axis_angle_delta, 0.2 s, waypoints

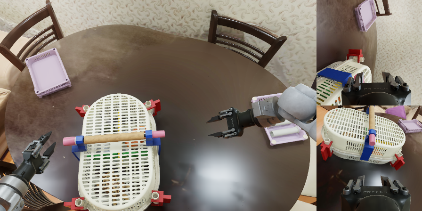R 376 -310 260, 33 58 -74, 94 -21 26, 42. L 497 209 269, 81 -45 -38, 38 -9 92, 48. Camera 66 -25 1026, 50 -16 -85, -30 -95 0

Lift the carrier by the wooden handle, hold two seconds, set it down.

right position: 0.1 0.1 0.0; rotation: 0.98 0.01 0.18 0.6; gripper: 4.3
left position: 0.4 1.0 -1.6; rotation: -0.10 0.56 0.82 0.5; gripper: 4.9
